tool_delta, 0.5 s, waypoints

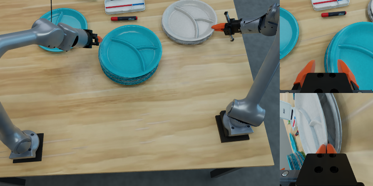R 323 945 749, -73 57 39, 50 83 -26, 2. L -202 844 618, 21 81 54, 97 -12 -19, 44. Camera 999, -2 91 41, 100 2 0

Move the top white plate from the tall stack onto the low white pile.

R499498511500500500498 L500500500500500500499
